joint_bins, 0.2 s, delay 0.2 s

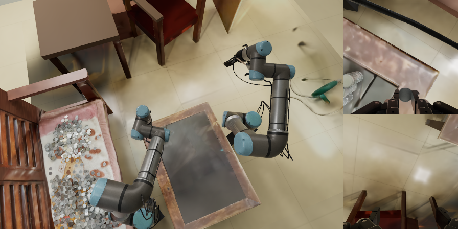R joints 44 -127 110 -96 -70 -41, 373 -540 438, 50 -3 -86, 2 100 -3, 87. L joints 37 -75 101 -116 -90 27, 444 106 147, 0 -1 -100, 98 18 0, 23. Camera 6 259 1505, 28 -24 -93, -64 -76 0

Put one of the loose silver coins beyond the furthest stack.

128 128 128 128 128 128 255 114 124 130 129 129 139 0
